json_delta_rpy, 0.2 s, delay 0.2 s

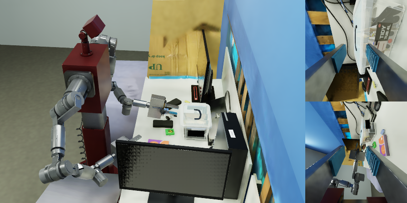R 297 -223 181, 64 77 0, 0 0 -100, 40. L 478 119 145, 98 2 -17, -17 -1 -98, 39. Camera 503 -1498 1314, -9 82 -56, 99 10 0

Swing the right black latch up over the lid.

{"right": {"grip": 0.55}, "left": {"position": {"x": -2.7, "y": -0.1, "z": 1.8}, "grip": 0.54}}
